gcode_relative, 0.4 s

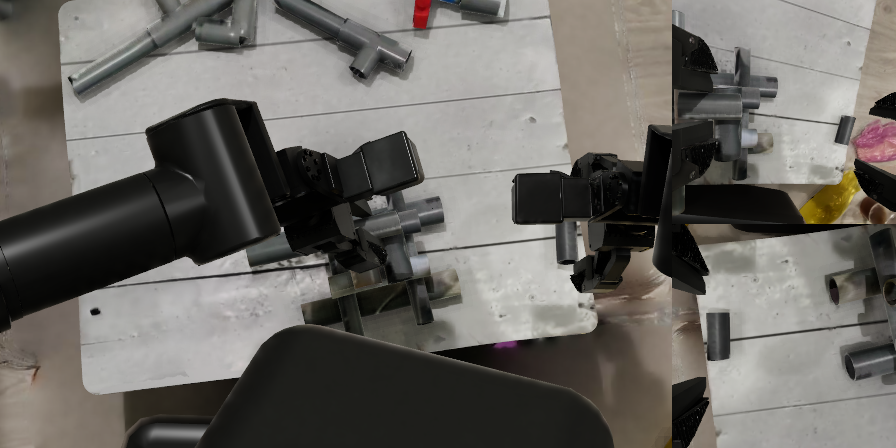R 341 -238 61, 0 14 -99, 100 1 0, 72. L 331 -2 127, 3 -41 -91, -96 -26 9, 26. Camera 119 29 1308, 18 0 -98, 2 -100 0

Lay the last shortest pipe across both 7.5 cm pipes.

T1 G91 G1 X0.3 Y-1.7 Z-34.9 A0.0 B0.0 C0.0 S73.3
T2 G91 G1 X-2.1 Y5.4 Z25.7 A-0.9 B-0.3 C1.7 S37.8
